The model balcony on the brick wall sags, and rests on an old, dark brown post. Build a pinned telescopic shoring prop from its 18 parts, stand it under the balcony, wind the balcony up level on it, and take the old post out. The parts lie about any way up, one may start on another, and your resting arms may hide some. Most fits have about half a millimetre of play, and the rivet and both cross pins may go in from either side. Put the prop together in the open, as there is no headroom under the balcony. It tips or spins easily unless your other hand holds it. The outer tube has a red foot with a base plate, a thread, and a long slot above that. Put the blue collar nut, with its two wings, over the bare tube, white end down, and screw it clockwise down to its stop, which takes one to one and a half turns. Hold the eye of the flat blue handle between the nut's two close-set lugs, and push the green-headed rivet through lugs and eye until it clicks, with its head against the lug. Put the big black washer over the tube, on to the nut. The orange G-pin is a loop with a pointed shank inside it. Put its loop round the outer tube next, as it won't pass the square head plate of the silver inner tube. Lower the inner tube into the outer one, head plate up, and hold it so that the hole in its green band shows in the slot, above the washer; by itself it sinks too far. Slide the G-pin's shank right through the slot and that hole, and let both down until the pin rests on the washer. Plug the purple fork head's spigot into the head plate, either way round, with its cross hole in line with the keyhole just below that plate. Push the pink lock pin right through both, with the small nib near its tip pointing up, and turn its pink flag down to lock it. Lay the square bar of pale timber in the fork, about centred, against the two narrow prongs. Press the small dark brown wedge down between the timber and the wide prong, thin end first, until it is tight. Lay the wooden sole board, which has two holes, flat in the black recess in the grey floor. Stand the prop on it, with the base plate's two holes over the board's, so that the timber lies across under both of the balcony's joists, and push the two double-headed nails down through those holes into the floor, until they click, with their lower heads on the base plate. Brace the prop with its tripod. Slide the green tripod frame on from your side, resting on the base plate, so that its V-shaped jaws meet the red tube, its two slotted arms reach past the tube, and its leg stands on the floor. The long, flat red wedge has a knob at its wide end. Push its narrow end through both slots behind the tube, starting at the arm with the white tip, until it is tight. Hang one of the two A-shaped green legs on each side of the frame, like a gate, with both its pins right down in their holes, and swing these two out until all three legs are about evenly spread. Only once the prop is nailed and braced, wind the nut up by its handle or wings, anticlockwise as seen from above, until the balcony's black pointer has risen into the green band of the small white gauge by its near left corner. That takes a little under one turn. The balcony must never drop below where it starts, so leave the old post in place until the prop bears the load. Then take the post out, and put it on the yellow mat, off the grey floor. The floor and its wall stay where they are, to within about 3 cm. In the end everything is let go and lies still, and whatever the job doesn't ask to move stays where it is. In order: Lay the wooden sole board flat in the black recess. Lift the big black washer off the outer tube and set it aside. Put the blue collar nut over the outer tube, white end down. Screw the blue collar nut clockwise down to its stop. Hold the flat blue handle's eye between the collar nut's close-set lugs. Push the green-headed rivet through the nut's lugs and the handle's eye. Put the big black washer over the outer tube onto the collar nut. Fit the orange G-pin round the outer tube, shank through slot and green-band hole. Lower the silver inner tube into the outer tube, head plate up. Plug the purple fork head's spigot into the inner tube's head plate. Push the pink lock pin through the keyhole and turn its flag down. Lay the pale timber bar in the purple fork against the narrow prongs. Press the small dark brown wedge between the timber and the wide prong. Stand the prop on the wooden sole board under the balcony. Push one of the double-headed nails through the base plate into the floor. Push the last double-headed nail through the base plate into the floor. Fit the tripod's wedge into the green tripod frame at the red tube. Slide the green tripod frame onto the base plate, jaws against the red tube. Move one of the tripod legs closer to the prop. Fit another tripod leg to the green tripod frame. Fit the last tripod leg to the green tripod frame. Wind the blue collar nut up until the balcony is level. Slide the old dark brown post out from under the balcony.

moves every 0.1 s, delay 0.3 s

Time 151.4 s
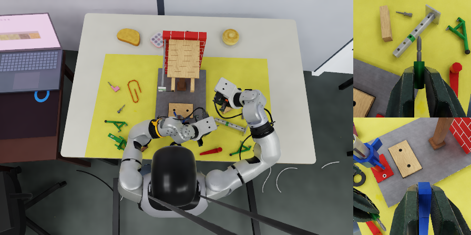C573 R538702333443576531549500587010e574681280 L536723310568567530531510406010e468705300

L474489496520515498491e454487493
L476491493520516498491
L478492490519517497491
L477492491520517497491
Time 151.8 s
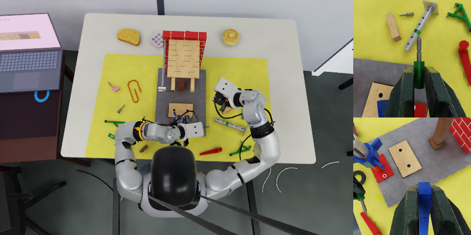C573 R538702333443576531549500587010e574681280 L525720310572562531515530406010e456703299

L478491491520518497491
L478490491520518498491
L478490492521519498491
L478489493521519498491
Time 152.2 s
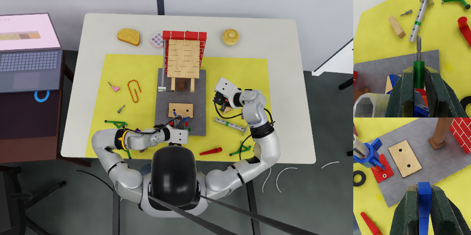C573 R538702333443576531549500587010e574681280 L514720308577556531499549413010e438699291

L478489496521520499491
L477487499521519499491
R492499491501493497491 L476486502520520499491
R485499482501485494491 L474487505519519500491
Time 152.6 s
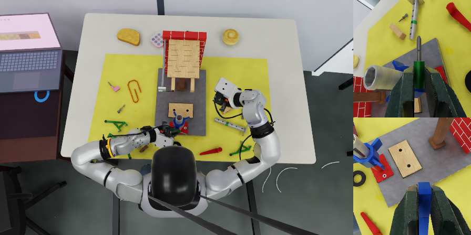C573 R538702333443576531549500587010e574681280 L504719306583550526484565426010e426695277

R480499475501480492491 L474484513518519500491
R481499474501479491491 L473483519517519502491
R481500473501479491491 L477487521518511500491
R481500474502479491491 L480493520520504497491
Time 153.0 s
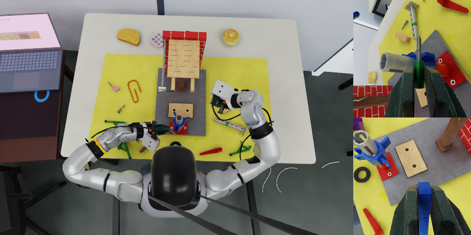C573 R534702330442578526539498592010e574680280 L495716308587546518470579447010e422691270

R480501474501479491491 L488502513519495494491
R479502475501479491491 L496504508519489492491
R478504476500479491491 L502506504517485492491
R477505477500479491491e490488509 L507504502518485491491
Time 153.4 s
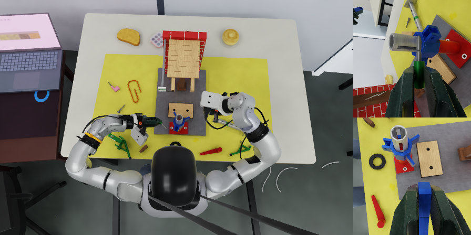C573 R527701320445583513513493599010e573678281 L488715315589542517465588467010e423693271

R475506479500479491491e487487511 L508504502517484490491
R474509478499479491491 L507505502516483491491
R472512480498479491491 L506505502516483491491
R472510482499480492491 L506506500516483491491
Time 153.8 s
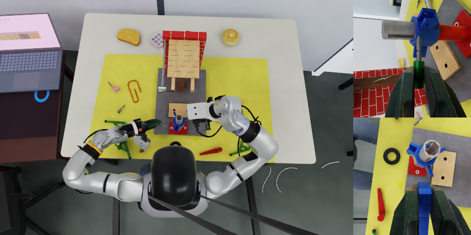C573 R518700312453588502486490598010e569676285 L488720316587530539478595477010e421696264

R471510483499481492491 L506509499515483491491
R471511485500481491491e470488515 L505510498514483492491
R471513486500481491491e468487513 L503505498510490495491
R471514487499481492491 L502500497505496499491
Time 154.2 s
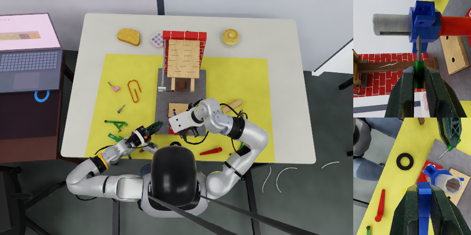C573 R507703304463592489458494591010e561672291 L490725316578512561493599489010e422704259

R477525489498485495491 L501499497
R483530493499489497491 L502498497
R490528496500493498491 L503498496
R496525497500495500491 L502498496
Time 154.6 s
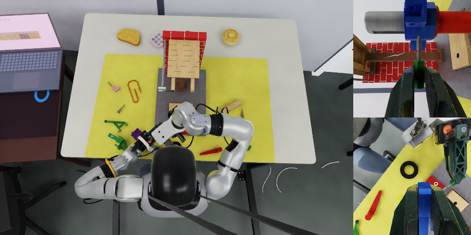C573 R496708298477596482435499576010e550669296 L490727316570502571499600499010e425713256

R500522500 L502498497
R502521501499499502491 L501498498
R502517501
R502514501e505505500 Le501503496
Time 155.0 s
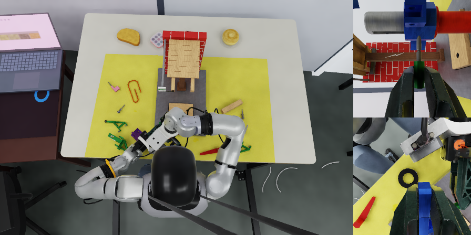C573 R493717296480596478429501570010e545674299 L491727316570502571499600499010e425713256

R502511501500500501491 Le502504496
R502510500
R502509499
R502509499499500501491
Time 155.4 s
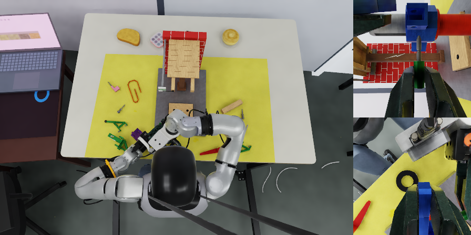C573 R493723296479595478428500569010e546677300 L491726315570501571500600499010e425713255

R501509499
R501506500
R501503500
hold
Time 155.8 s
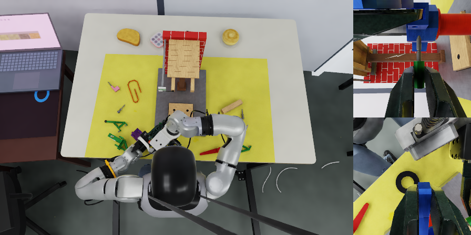C573 R494726296478595477428500569010e547678300 L491726315570501571499600499010e425713255

hold
hold
hold
hold
hold
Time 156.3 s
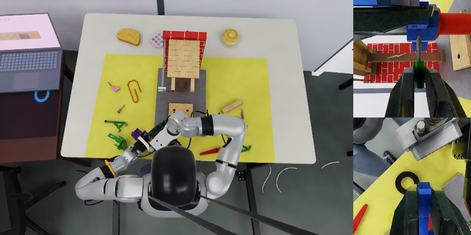C573 R494727296478595477428500569010e548679300 L491726315570501571499600499010e425713255

hold
R500500504
R500500508499501500491
R499500509
R499500508
R497499506500503500491
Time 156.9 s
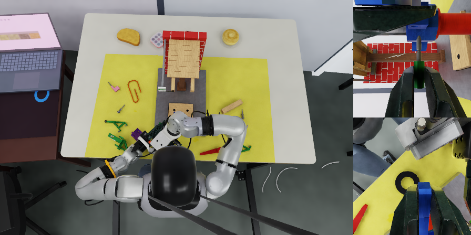C573 R494727296478595477428500569010e548679300 L491726315570501571499600499010e425713255

R496499504500504500491
R495500503500503500491
R495499502
R498498500500493500491
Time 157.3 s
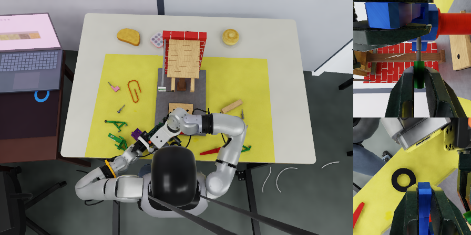C573 R494727299477595477430500571010e548680300 L491726315570501571499600499010e425713255

R501498498500487500491
R503499498500483500491
R504499498500482500491
R505499498500483500491
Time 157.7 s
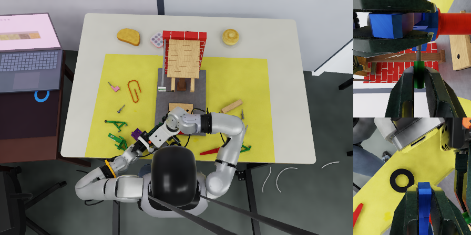C573 R493727299478595476428500570010e547680300 L491726315570501571499600499010e425713255

R506499498500484500491
R506499500500487500491
R505499502500490500491
R505499503500493500491e501492498
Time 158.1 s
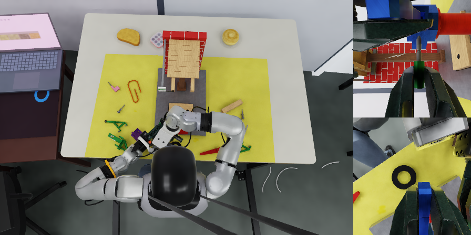C573 R495727298483595472415500553010e547680301 L491726315570501571499600499010e425713255

R505500503500495500491e501491498
R504499501
hold
hold
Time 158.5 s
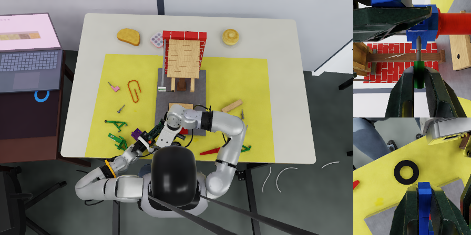C573 R497727299487595471410500543010e547680300 L491726315570501571499600499010e425713255

R499498500
R499498500
hold
hold
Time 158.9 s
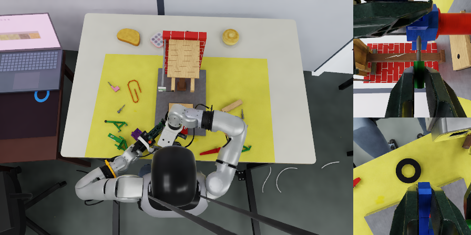C573 R498728299487595471409501541010e548679300 L491726315570501571499600499010e425713255

hold
hold
L502499500500505500491
L503498500500509499491
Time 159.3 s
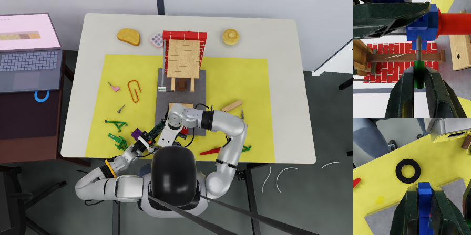C573 R498727299487595470409501541010e548679300 L491726315570501571499600499010e425713255

L503496500499512498491
L502497500498512498491
L501497500499508498491
L500498500499504498491
hold
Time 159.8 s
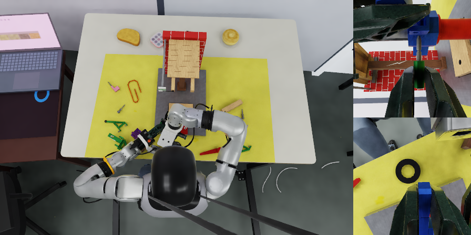C573 R498727299487595470409500541010e548679300 L492726315578501563499600500010e424711257

L499498502
L499498503
L499498503
L499498501
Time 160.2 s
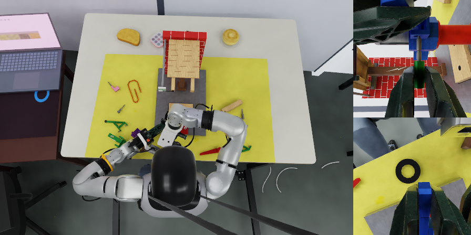C573 R498727299487595470409500541010e548679300 L492726315581501558500600499010e424710259

hold
hold
hold
hold
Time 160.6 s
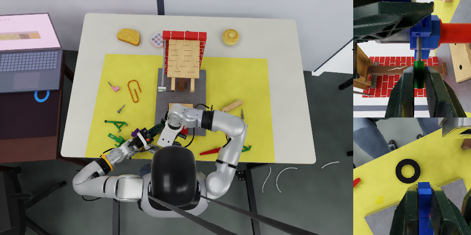C573 R498727299487595470409500541010e548679300 L492725315581500558500600499010e424710259

L503500499
L506500498
L507501497
L508502496500499501491
L509502495
L509501495
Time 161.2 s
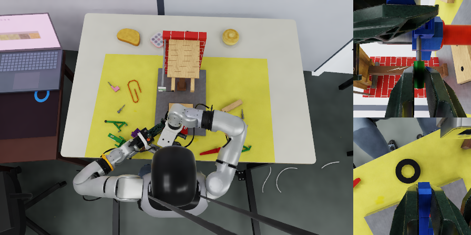C573 R498727299487595470409500541010e548679300 L493725315581500559501600499010e424711259

L505501497
L503501498
L502501498
L502501498
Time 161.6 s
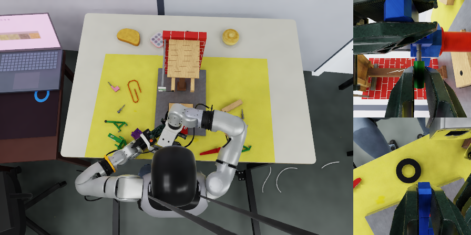C573 R498727299487595470409501542010e548679300 L495725314580500560501600498010e425712259

L502501498
L502501498
hold
hold
hold
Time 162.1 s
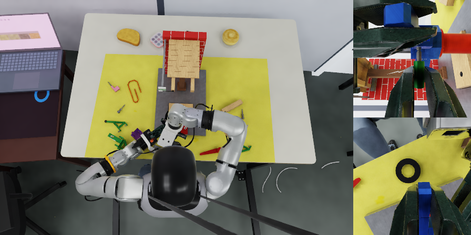C573 R498727299487595470409501542010e548679300 L496725314580500559501600499010e425713259

L503501499
L505501498
L506501497500499500491
L506500497
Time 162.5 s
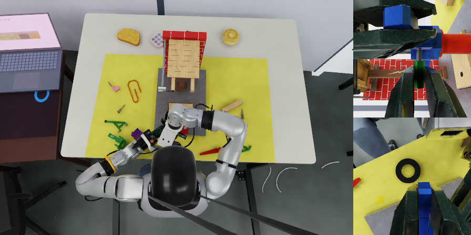C573 R498727299487595470409501542010e548679300 L496725314580500560501600499010e425713259

L506500496
L507500496
L504500498
L502501499
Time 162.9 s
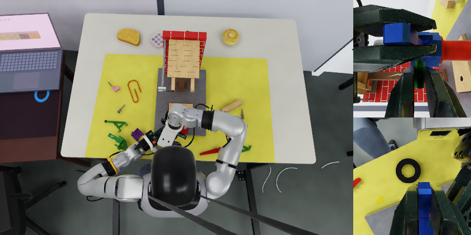C573 R498727299487595470409501542010e548679300 L498725313580500560501600499010e426715258

L501501499
L501500499
L501500499
L501500499
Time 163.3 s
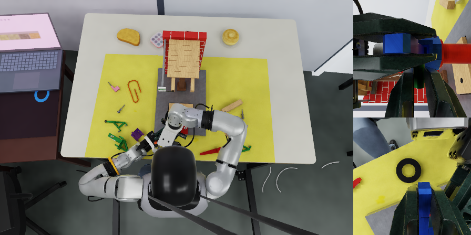C573 R498727299488595470409501542010e548679300 L499725312579500561501600499010e427716258

L501500499
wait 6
R499500500500500500514 L501500499500500500514
R499500500500500500508 L501500499500500500508
R501500500500500499505
R502501503 L502497498
R501501503 L501497498
R501500502 L501498499
L501498499
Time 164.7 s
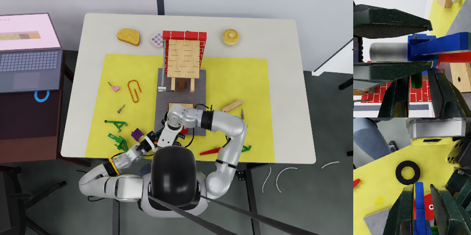C573 R497727298487594469408500540017e548679300 L499726313579502561499600498018e427716258

R501500502 L501498499
R501501502
hold
hold
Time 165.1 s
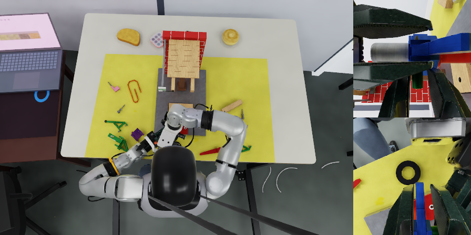C573 R497727298488594469408501540017e548679300 L499726313579501561500600499017e426715258

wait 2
L492499493
L484499486
L473495487
L467492493
R501500497 L461491508496493496500
R502500496e499492498 L457493520493487492500
R501500497e499491498 L466497521494487493500
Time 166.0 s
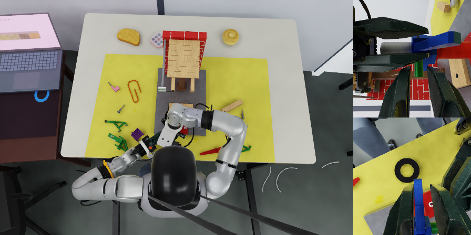C573 R497727300487595471409500542017e548678300 L493724307581499558501600500017e423709254

R501500497 L469500522493486493500
L469501524491484491500
R501489502500500500540 L467503526489481489524
R502479506500501500540 L467503526488481488524
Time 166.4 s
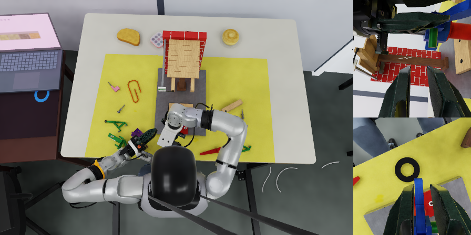C573 R498727299487595471409500541017e547677300 L483720309577494564512599495017e420699253

R506471501500502501535 L467504525488481488513
R509469494501503503517 L468504525488481488500
R517482490502508507506e530483480 L468505524488481489500
R522495489502512511500e541492474 L469506524488481489500
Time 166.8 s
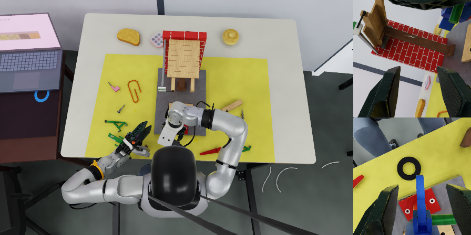C573 R498723300487595470409501542055e549675298 L476719315564489576530594487040e420698252

R525507491501515514500 L470508523487481489500e502509495
R524511492501515514500 L472508522487482488500
R519512494500515514500 L474509521487482488500
R515511496499515513500 L476511521487483489500
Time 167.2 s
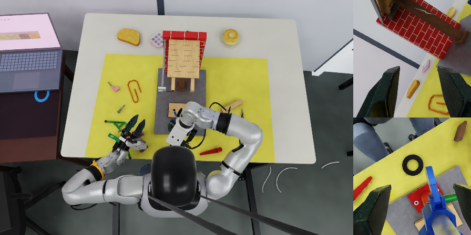C573 R505717299474594476416490554066e559671291 L468718321547489587550585484041e420700251

R510512498497516513500 L478514520486483489500
R508512499496516512500 L479516519486483489500
R505512499494516512500 L481518517485483488500
R503511500493517513500 L483519516485484488500
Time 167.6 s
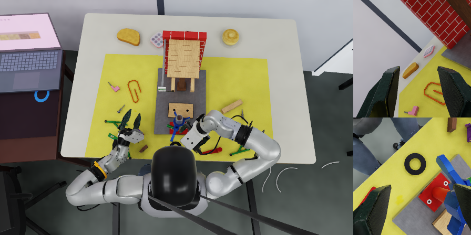C573 R513721298454587484433478571066e572675280 L462718327529492595569571485041e422705251

R501511500492518513500 L485520516485484488500
R500511501492518513500 L486521515485484489500
R499511501492517513500 L488524514485484489500
R499510501491517513500 L489526513485484489500
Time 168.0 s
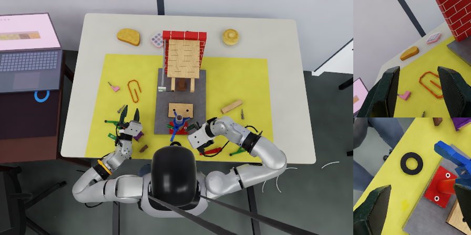C573 R516725299439579491454475585066e576678273 L458721332511500599583554491041e424712254

R499510502491518513500 L491527513485485488500
R500510503491519513500 L491528513484485489500
R500511502491519513500 L492528512484485488500
R499512503491519513500 L493528512484485488500
